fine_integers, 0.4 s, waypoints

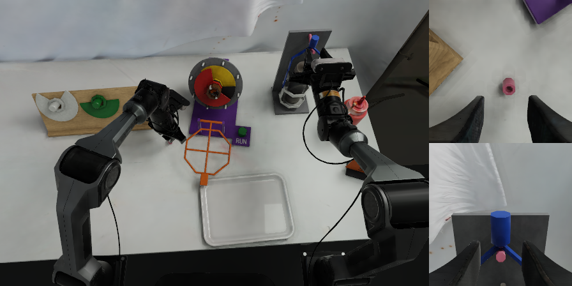R 518 -278 274, 100 2 -3, 2 -100 0, 34. L 400 138 56, -1 1 -100, -66 -75 0, 36. Camera -5 -8 871, 42 0 -91, -2 -100 -1
51769,-27826,27437,-22410,-242,-21753,3417,39979,13823,5646,-29331,11163,201,3555

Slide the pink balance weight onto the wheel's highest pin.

51748,-27813,27473,-22429,-187,-21735,3358,39953,13652,3275,-29354,11161,387,3438
